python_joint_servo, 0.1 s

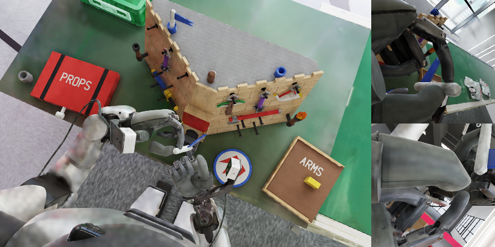R joints 11 5 34 -88 -58 30 0, 281 -19 254, 6 23 97, 57 79 -22, 21, tips 97 101 120, 79 148 118, 44 105 59, 26 112 67, 5 111 69. L joints -9 -1 -17 -109 -4 -49 -5, 267 19 349, -51 -85 -13, -74 51 -43, 9, tips 46 -112 134, 37 -141 127, 12 -108 69, -7 -113 76, -29 -111 74. Camera 183 -33 974, 22 9 -97, 36 -93 0
right.servo_j([0.187, 0.088, 0.593, -1.544, -1.016, 0.523, 0.003])
right.gripper.move(0.021)
right.move_thumb(0.097, 0.101, 0.120)
right.move_index(0.079, 0.148, 0.118)
right.move_middle(0.044, 0.105, 0.059)
right.move_ring(0.026, 0.112, 0.067)
right.move_little(0.005, 0.111, 0.069)
left.servo_j([-0.156, -0.010, -0.293, -1.896, -0.070, -0.862, -0.079])
left.gripper.move(0.009)
left.move_thumb(0.046, -0.112, 0.134)
left.move_index(0.037, -0.141, 0.127)
left.move_middle(0.012, -0.108, 0.069)
left.move_ring(-0.007, -0.113, 0.076)
left.move_little(-0.029, -0.111, 0.074)

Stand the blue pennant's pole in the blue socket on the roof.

right.servo_j([0.163, 0.084, 0.675, -1.530, -1.100, 0.499, -0.045])
right.gripper.move(0.025)
right.move_thumb(0.097, 0.102, 0.120)
right.move_index(0.079, 0.147, 0.118)
left.servo_j([-0.166, 0.022, -0.325, -1.896, -0.045, -0.820, -0.076])
left.gripper.move(0.000)
left.move_index(0.037, -0.141, 0.126)
